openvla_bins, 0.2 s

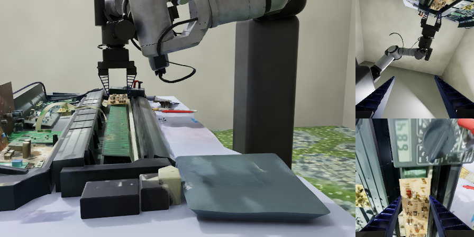R -199 -83 1390, 0 98 20, 99 -3 14, 61. L -86 -240 1022, -14 -19 97, -96 28 -8, 90. Camera 259, 0 -98 -20

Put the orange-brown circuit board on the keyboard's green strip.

127 127 127 128 128 128 50 128 128 128 128 128 128 225
